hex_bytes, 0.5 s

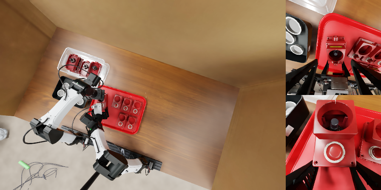R -312 921 -3, -1 79 62, 100 -1 2, 67. L -319 832 80, -1 99 -11, 100 1 1, 81. Camera 944, 0 99 11, 100 0 0

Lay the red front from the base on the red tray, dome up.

800800800800800800B987F37E195580D7F080A1E0
